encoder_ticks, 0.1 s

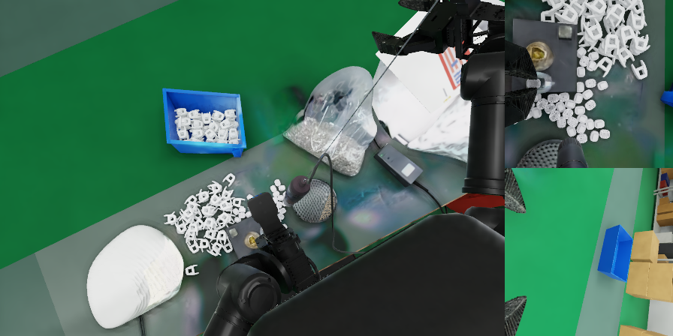R joints -4 -11 -33 -95 20 29 65, 496 -432 237, 76 32 -56, 39 -92 -1, 95. L joints 5 15 -52 -104 69 34 75, 193 -18 53, 27 0 -96, -1 -100 0, 12. Camera 171 38 981, 20 -10 -98, -45 -89 0
1997,1920,1668,966,2277,2379,2793,95,2107,2219,1455,861,2834,2432,2898,12

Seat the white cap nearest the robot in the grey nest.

1997,1920,1668,966,2277,2379,2793,95,2098,2220,1456,870,2836,2437,2892,5
